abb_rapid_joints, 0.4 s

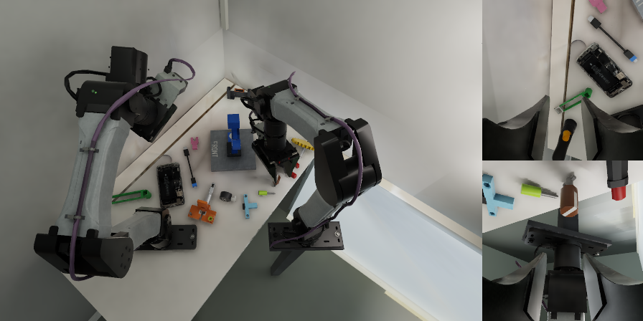R joints 24 88 63 -79 -1 1, 148 -133 105, -23 -8 -97, 40 -92 -2, 41. L joints -6 62 76 -74 0 34, 216 204 244, 50 -5 -86, -56 -78 -28, 36. Camera -192 -8 837, 47 -2 -88, -2 -100 1
T_ROB_R: MoveAbsJ [24.5,87.7,62.8,-78.9,-1.5,0.6], vmax, fine, tool0;
T_ROB_R: g_MoveTo 41.4;
T_ROB_L: MoveAbsJ [-5.7,61.7,75.7,-73.7,-0.1,34.0], vmax, fine, tool0;
T_ROB_L: g_MoveTo 36.0;

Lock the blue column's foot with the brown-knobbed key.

T_ROB_R: MoveAbsJ [25.2,87.7,61.0,-69.3,-0.2,-0.4], vmax, fine, tool0;
T_ROB_R: g_MoveTo 42.1;
T_ROB_L: g_MoveTo 35.0;
